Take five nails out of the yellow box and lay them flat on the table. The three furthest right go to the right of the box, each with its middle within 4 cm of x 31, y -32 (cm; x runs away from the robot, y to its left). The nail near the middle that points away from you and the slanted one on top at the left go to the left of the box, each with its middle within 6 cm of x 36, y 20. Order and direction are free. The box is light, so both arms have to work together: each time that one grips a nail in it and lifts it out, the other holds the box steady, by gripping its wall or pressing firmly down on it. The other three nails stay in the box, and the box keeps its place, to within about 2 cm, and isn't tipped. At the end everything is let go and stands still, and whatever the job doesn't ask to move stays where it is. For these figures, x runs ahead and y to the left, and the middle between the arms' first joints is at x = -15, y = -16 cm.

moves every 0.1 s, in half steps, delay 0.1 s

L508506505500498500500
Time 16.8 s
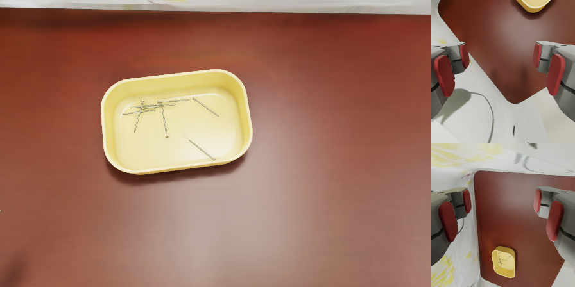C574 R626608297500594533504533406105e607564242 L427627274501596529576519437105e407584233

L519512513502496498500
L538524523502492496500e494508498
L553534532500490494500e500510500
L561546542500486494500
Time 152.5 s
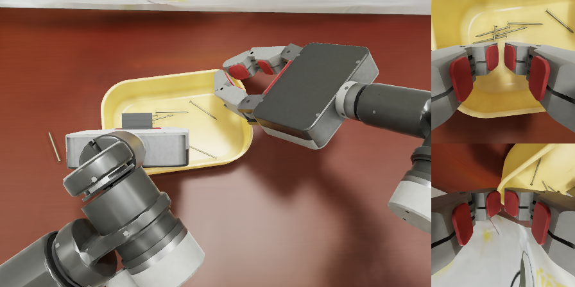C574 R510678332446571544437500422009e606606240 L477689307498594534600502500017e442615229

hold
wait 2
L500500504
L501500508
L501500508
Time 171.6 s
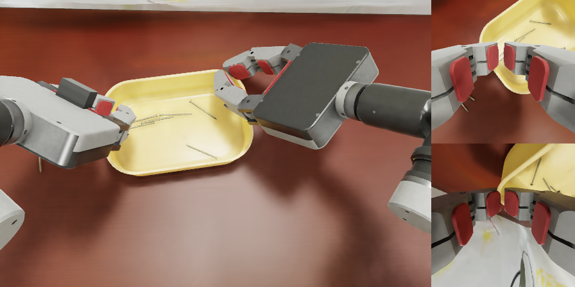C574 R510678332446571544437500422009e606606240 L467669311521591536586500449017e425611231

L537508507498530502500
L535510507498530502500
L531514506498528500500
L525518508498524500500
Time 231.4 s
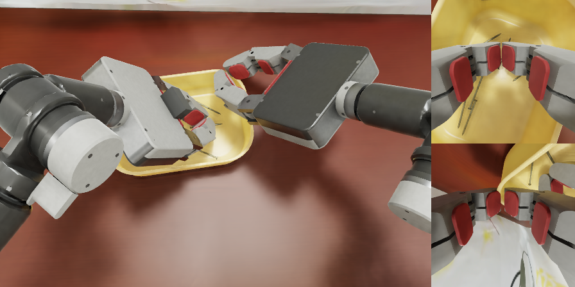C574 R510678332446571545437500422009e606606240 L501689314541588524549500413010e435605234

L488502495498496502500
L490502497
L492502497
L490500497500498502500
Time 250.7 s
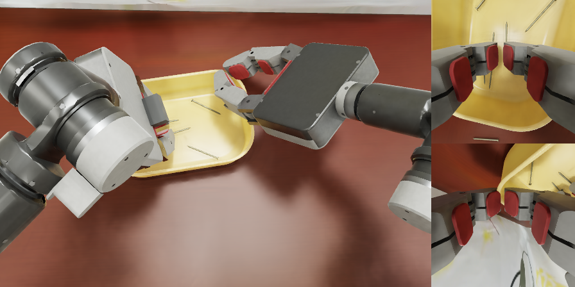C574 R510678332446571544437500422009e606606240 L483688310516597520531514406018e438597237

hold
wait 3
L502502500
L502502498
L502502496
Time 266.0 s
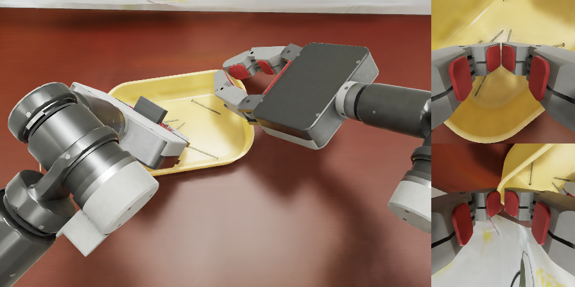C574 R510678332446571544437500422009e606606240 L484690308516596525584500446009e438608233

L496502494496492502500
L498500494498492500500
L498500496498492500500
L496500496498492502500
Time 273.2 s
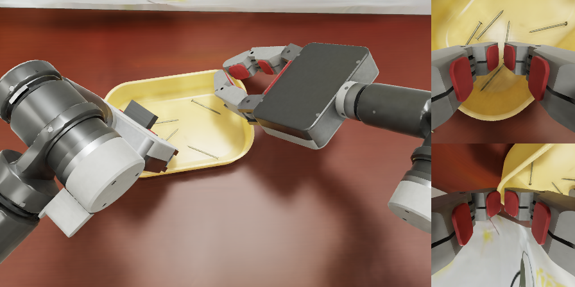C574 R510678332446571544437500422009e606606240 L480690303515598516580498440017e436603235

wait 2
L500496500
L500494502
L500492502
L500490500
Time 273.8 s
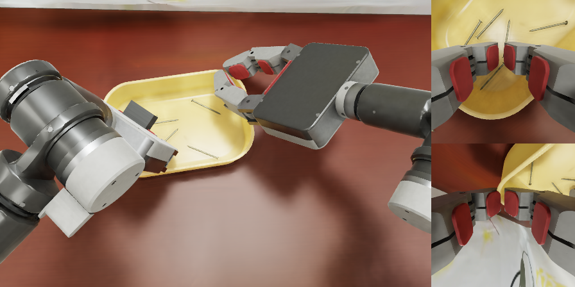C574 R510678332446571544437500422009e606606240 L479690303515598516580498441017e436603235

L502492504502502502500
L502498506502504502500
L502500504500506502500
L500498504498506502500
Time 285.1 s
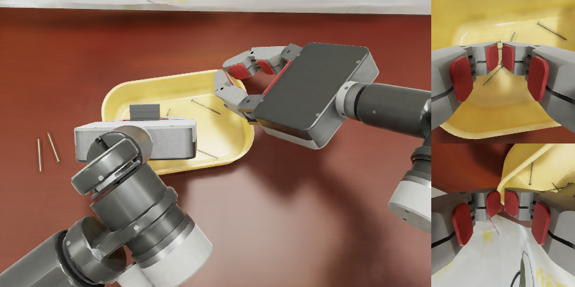C574 R510678332446571544437500422009e606606240 L480689312500593537600500500015e445614229

L500500500482500499500
L500500494490500501500
L501502488
L503504486e486498505
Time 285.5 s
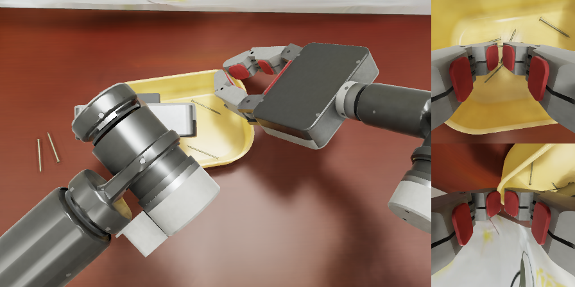C574 R510678332446571544437500422009e606606240 L480690311500596527600500500016e448604233

L503504486498500500500e484494507
L495502488
L499502488498500500500
L501504488
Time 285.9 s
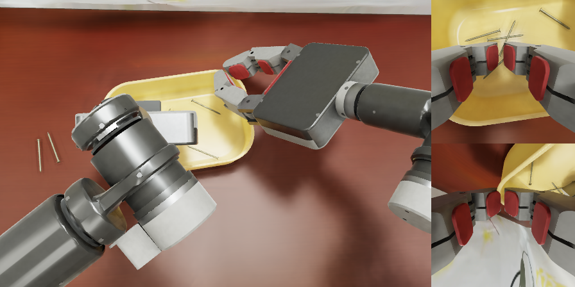C574 R510678332446571544437500422009e606606240 L481690308500596527600500500017e446605233

L501502486
L501502492
Le498492504
Le500490504
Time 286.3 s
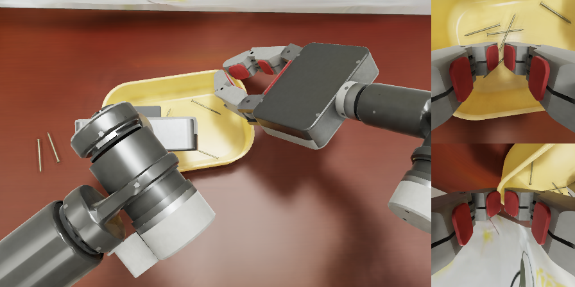C574 R510678332446571544437500422009e606606240 L481690306500597526600500500017e445607233

hold
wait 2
L500498500
L500492500
L500490500
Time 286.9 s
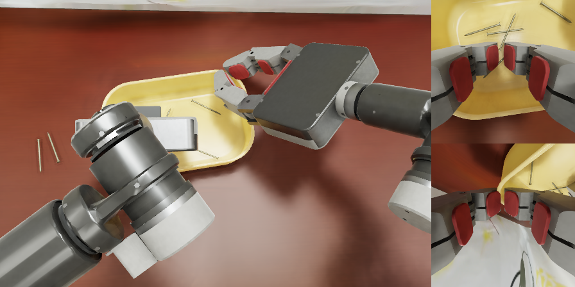C574 R510678332446571544437500422009e606606240 L481690306500597526600500500017e445606233

L500490500
L498494506498512500500
L499496510498522500500
L497496510500516500500
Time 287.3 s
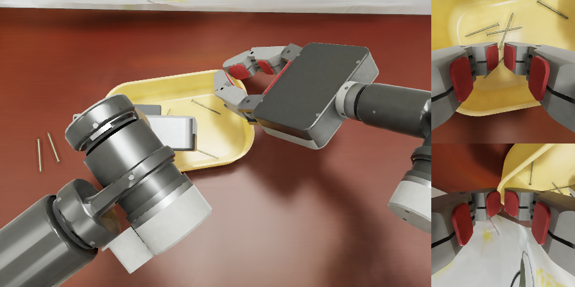C574 R510678332446571544437500422009e606606240 L481689306501597524600500494017e444604234

L497498508500514500500
L497498508500518500500
L497498510500518500500
L496498506500510500500
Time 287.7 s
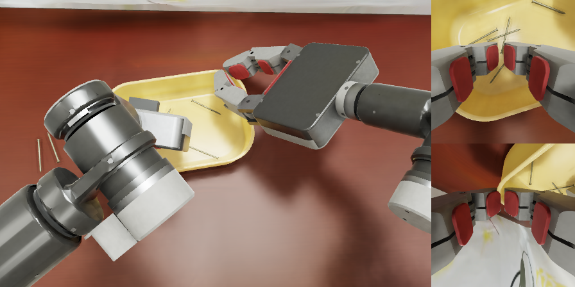C574 R510678332446571544437500422009e606606240 L480688307504597524598500480017e442603235

L496498506500510500500
L498498506500514500500
L496498506500512500500
L498498506500512500500
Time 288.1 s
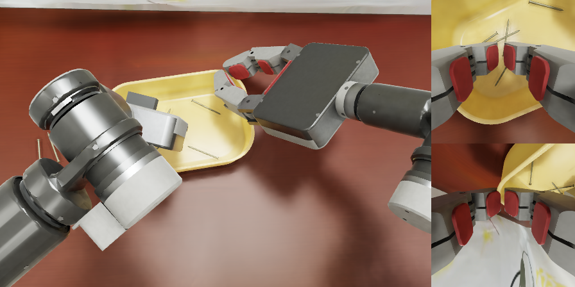C574 R510678332446571544437500422009e606606240 L479688309507597523596500471017e440601235

L498498506500508500500
L498500506500506500500
L498502504500506500500
L496502504500506500500
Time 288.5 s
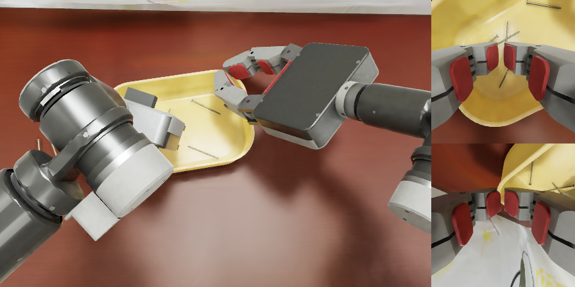C574 R510678332446571544437500422009e606606240 L479687310508597523594500465017e440600236

L498502504500506500500
L498502504500506500500
L498502504
L498502502
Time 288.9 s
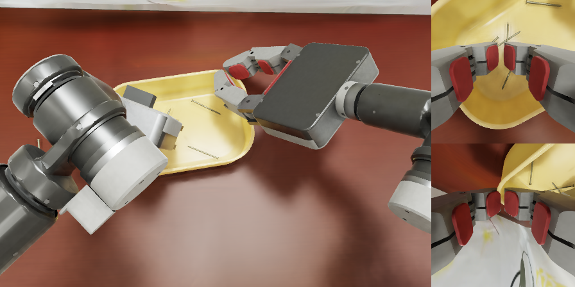C574 R510678332446571544437500422009e606606240 L479688310509597522592500461017e439599236

L500504500
L502504500
L500504500
L500506502
L500504502
hold
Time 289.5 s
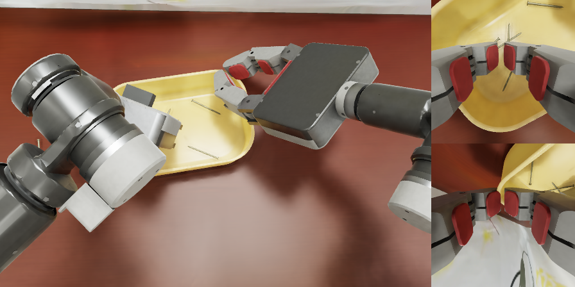C574 R510678332446571544437500422009e606606240 L479688311510597523592500461017e439599236

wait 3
L502502498
L504502498
L504502498
L502504498
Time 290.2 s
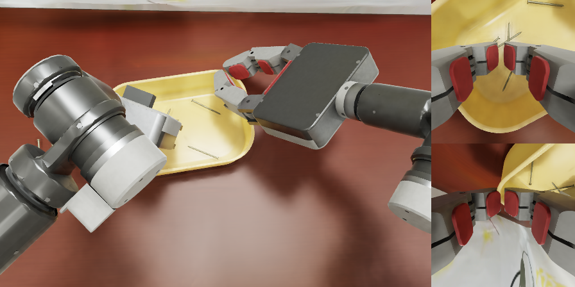C574 R510678332446571544437500422009e606606240 L479689311509597522592500461017e439599236

L500504500
L500504500
L500504500
L500504500
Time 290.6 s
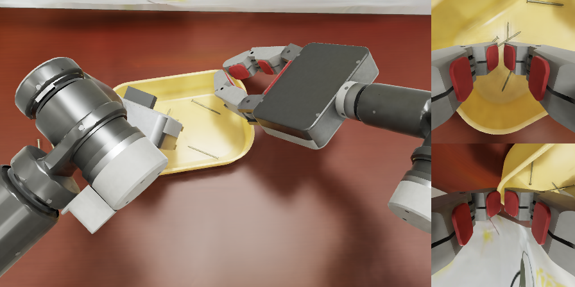C574 R510678332446571544437500422009e606606240 L479689311510597522592500461017e439600236

L500504500
hold
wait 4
L500504500
L498504498502502500500
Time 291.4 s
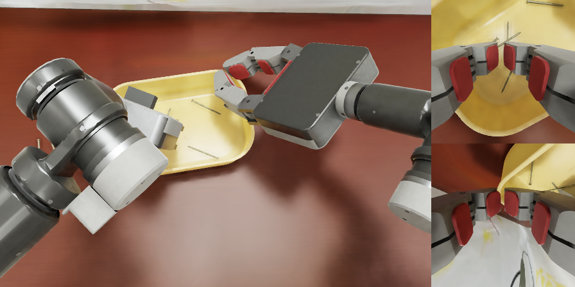C574 R510678332446571544437500422009e606606240 L479690311510597523592500461016e439600236

L498502496
L498502496502500498500
L498502494e483522493
L498504494504500500500
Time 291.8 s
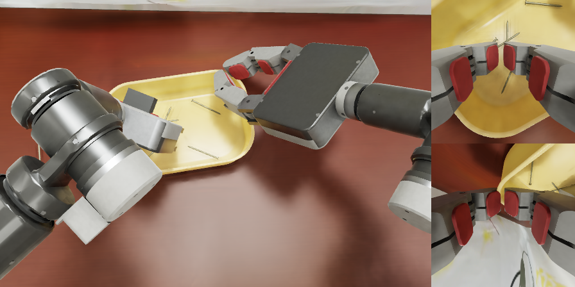C574 R510678332446571544437500422009e606606240 L479690311511596525591500460016e437603235

L498502496
L498504494502500498500
L498504494
L498504494502500500500
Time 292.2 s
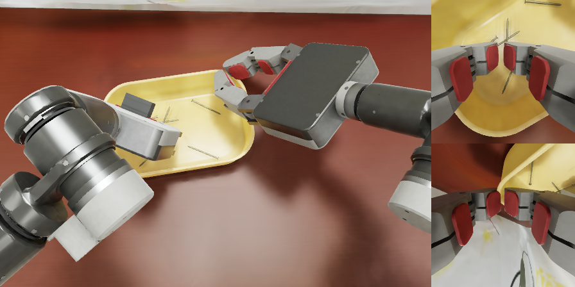C574 R510678332446571544437500422009e606606240 L479690310512596527591500459016e435607234

hold
L498502498
hold
hold
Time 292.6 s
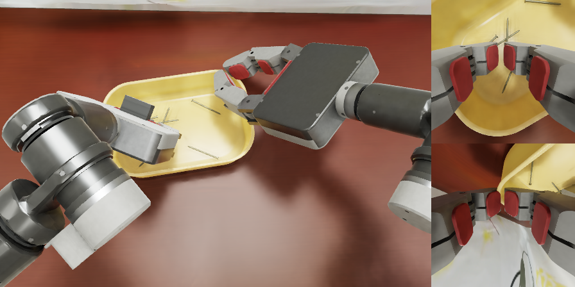C574 R510678332446571544437500422009e606606240 L479690310512595528591500460016e433609233

hold
L500502502504494498500
L500500504506490496500
L500502502504488498500
L498502500502484500500
L500502500500484500500
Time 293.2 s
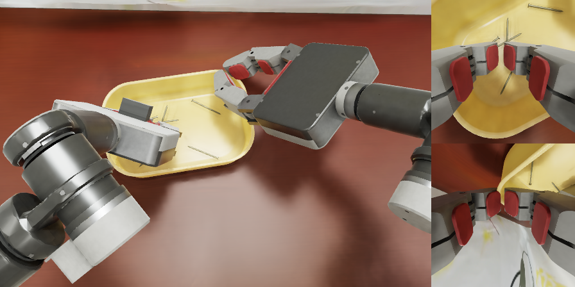C574 R510678332446571544437500422009e606606240 L479690310512594532594500466016e433611231

L500502500500484500500
L500502500502484500500
L500502502502484500500
L500502502500484500500
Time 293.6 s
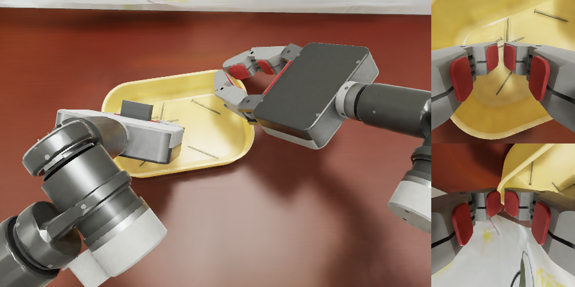C574 R510678332446571544437500422009e606606240 L479690311507594534598500480016e436613231

L500502500500484500500
L500500500500490500500
hold
hold
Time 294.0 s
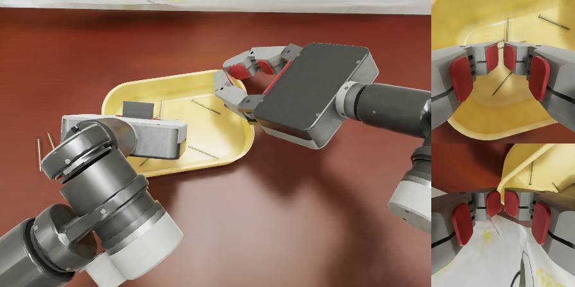C574 R510678332446571544437500422009e606606240 L479690311504594535599500488016e438613231

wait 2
L500502498494500500500
L500504498486502501500
L500500500484502501500
L500500500486502501500
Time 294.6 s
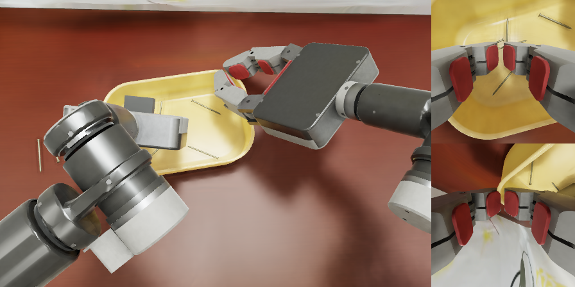C574 R510678332446571544437500422009e606606240 L479690311504595531599500487016e440608233

L500500496492502501500
L498500494
L500500496
hold
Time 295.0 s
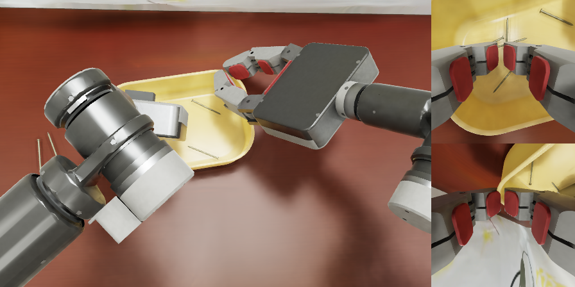C574 R510678332446571544437500422009e606606240 L479690311504597524599500486016e444601235

L500500500
hold
L500498500
hold
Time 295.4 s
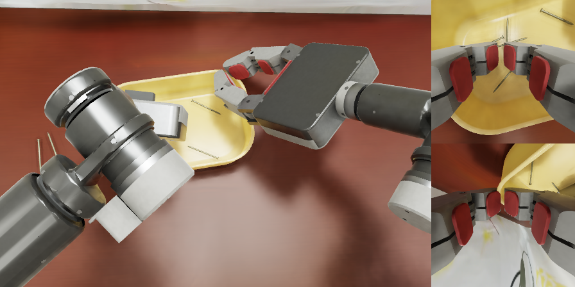C574 R510678332446571544437500422009e606606240 L478690311503597524599500487016e444601235

L500498500
L500498502
hold
L500498500
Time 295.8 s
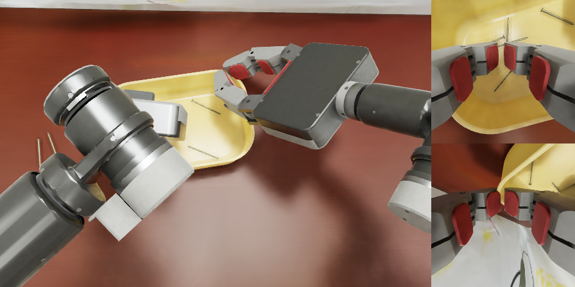C574 R510678332446571544437500422009e606606240 L478690311503597524599500487017e444600235

L500496500e488496503
L502494500502500500500e488500503
L500492500
L502492500502500500500
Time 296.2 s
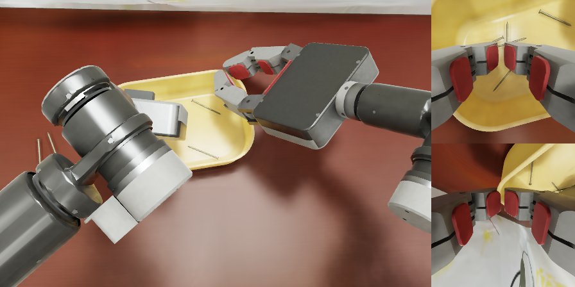C574 R510678332446571544437500422009e606606240 L479689310504597524599500487017e442600236

L502492500504500500500
L502494500
hold
hold
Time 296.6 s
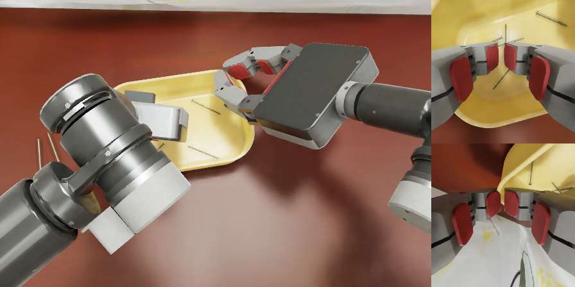C574 R510678332446571544437500422009e606606240 L479687310504597526599500486017e441602235

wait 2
L500498500504500500500
L502496500508500499500
L502494500512502499500
L502492500518502497500
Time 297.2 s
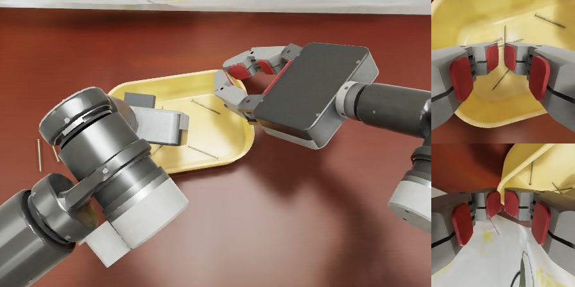C574 R510678332446571544437500422009e606606240 L479687311504595530599500486017e439605234

L502494498518502497500
L502494498518502497500
L504494498518502497500e493558462
L502496496518502499500e499558460
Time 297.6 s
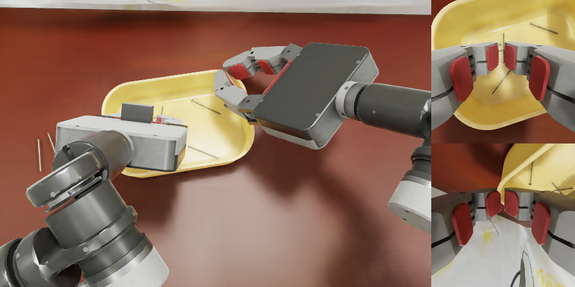C574 R510678332446571544437500422009e606606240 L479685311506590543599500485017e433616229

L506498496518500497500
L504500498516500497500
L502500496516500497500
L502500496518500495500e502554446
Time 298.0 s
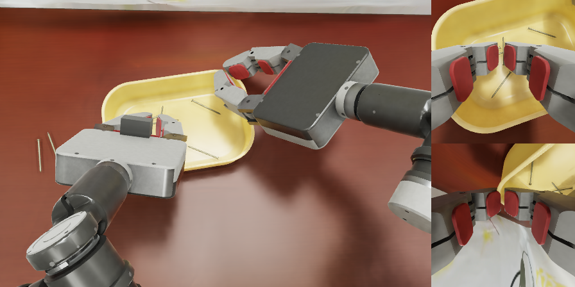C574 R510678332446571544437500422009e606606240 L480684312508584554599501484017e432626221

L502506494510500497500e517546453
L501514492
L502504498
Le501508490
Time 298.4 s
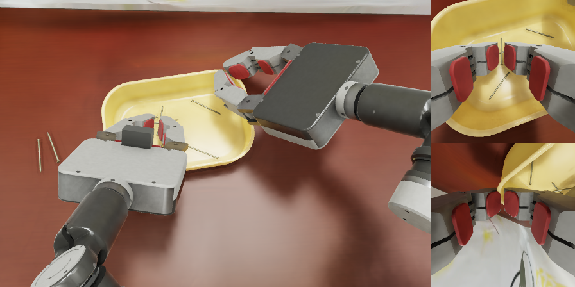C574 R510678332446571544437500422009e606606240 L481685311509580559599501484017e433633215

Le501508490
hold
hold
hold
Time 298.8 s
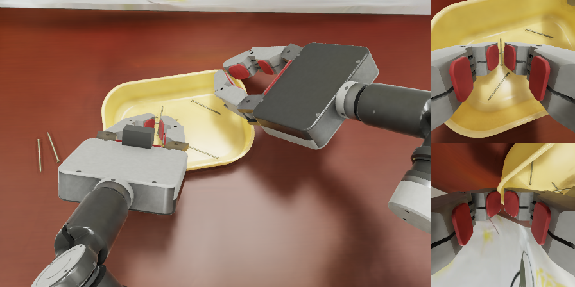C574 R510678332446571544437500422009e606606240 L481685311509580559599501484017e433633214

hold
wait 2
L500502500
L502506500
L500504500e513512483
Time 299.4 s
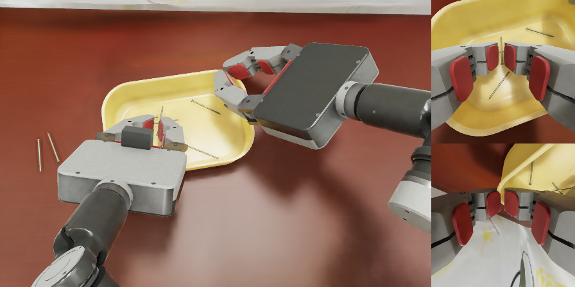C574 R510678332446571544437500422009e606606240 L481686311509580559599501484017e433633214

L500504500e517514481
L502506498
L502504498
L500504500
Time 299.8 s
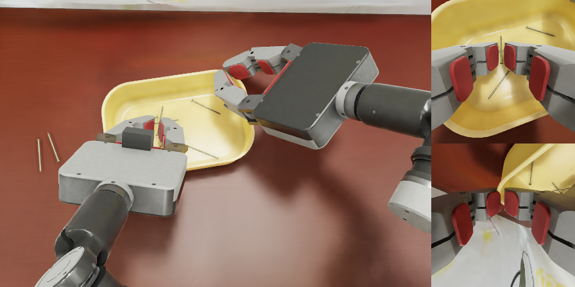C574 R510678332446571544437500422009e606606240 L481686311509580559599500484017e436635212

L500504502e511510485
L500504500e515510483
L502506498
L502504500
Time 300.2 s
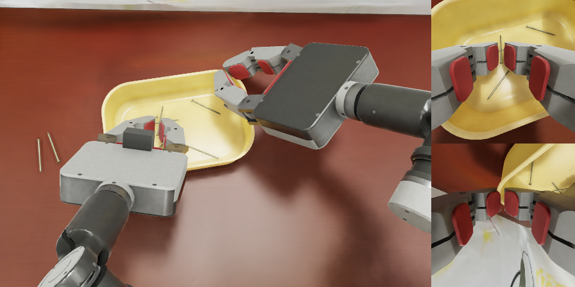C574 R510678332446571544437500422009e606606240 L481687311509580559599500484017e438636210

L500504500
L500504500
L500504500e509508487
L500504502e511508485
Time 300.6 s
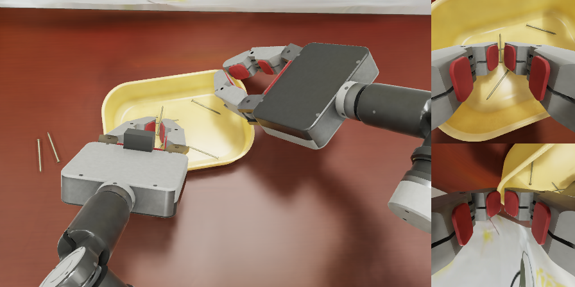C574 R510678332446571544437500422009e606606240 L481688311509580559599501484017e438636210

L502504500
hold
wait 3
L500502500
hold
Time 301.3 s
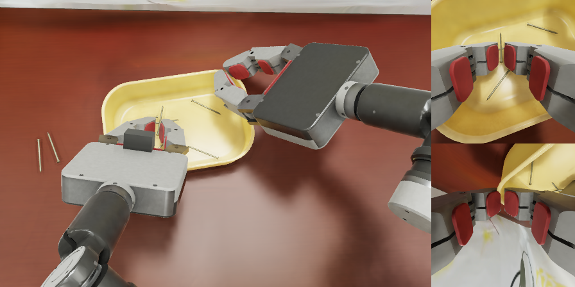C574 R510678332446571544437500422009e606606240 L481689311509580559599500484017e440637209

hold
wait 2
L500502502502500500494
L500502502502500500494
hold
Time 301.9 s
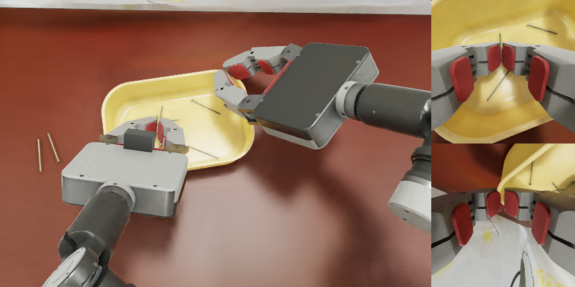C574 R510678332446571544437500422009e606606240 L481689311509580560599500484012e440637208

hold
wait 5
L500496500
L498494500
L500494500
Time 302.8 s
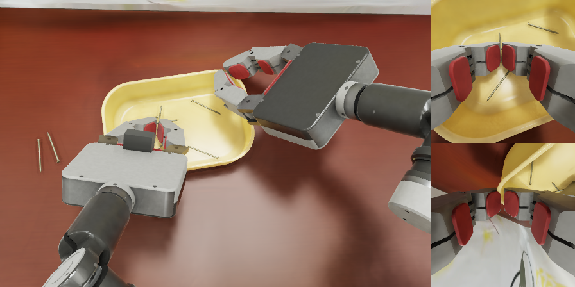C574 R510678332446571544437500422009e606606240 L481689311509580560599500484011e439637208

L500496500
L500494502
L500492500
L502490500e514500499
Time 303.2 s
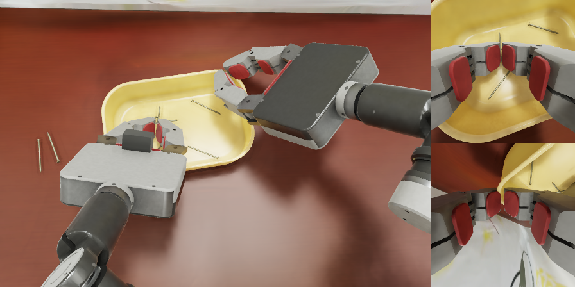C574 R510678332446571544437500422009e606606240 L480688311509580560599500484011e440637208

L502490500e514498499
L500490500
L500488502
L500488500
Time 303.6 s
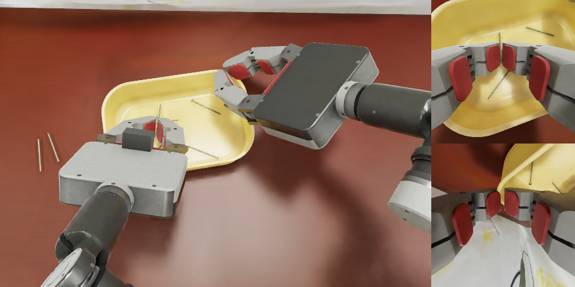C574 R510678332446571544437500422009e606606240 L481686311509580560599501484011e441637208

L500492500
hold
hold
hold
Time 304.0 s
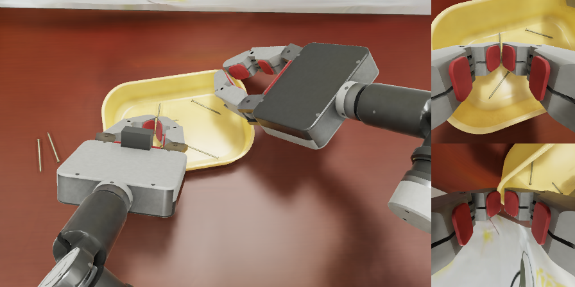C574 R510678332446571544437500422009e606606240 L481685311509580560599501484011e442636209

L502488500
L502478500496500500500
L502458500494500500500
L500438500494500500500
L514438495494502500500
